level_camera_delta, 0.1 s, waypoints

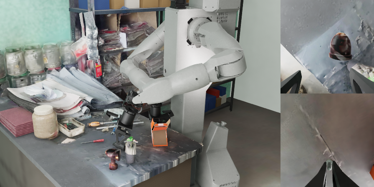R 89 853 1742, 0 100 1, 18 1 -98, 9. L -95 703 1334, -36 93 4, 5 -2 100, 71. Camera 885, 0 34 94, 100 0 0

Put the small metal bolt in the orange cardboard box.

R499413478500501500491 L500500500499500500501
